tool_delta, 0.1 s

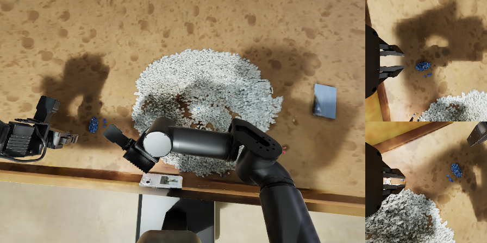R -174 730 37, -24 95 18, 61 0 79, 18. L -425 678 72, 4 99 12, 96 0 -28, 30. Camera 762, 1 98 19, 100 -1 0

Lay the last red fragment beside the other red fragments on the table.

R490540486499498506512 L500500500500500500501
